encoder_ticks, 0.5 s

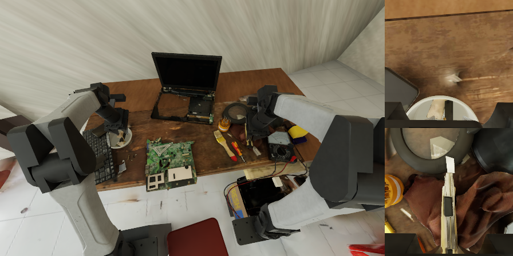R joints -14 100 69 -44 0 1, 315 -306 51, 24 -6 -97, -26 -97 0, 27. L joints 7 132 111 -55 3 13, 460 284 30, 24 -2 -97, -11 -99 0, 42. Camera 55 3 587, 56 -9 -82, -17 -99 -1
1893,3184,2829,1542,2053,2063,27,2122,3549,3313,1417,2082,2193,42

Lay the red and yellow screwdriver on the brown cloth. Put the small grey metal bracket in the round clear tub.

1898,3166,2865,1487,2050,2054,31,2105,3529,3374,1326,2076,2219,40
